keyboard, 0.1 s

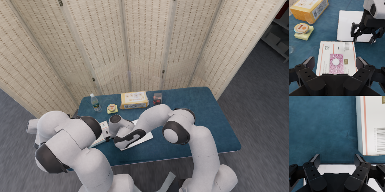R -233 1088 406, -16 98 -8, -40 1 92, 71. L -442 934 452, 63 71 32, 45 0 -89, 85. Camera 1121, 0 78 63, 100 0 0

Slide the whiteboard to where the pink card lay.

R> d1 f2
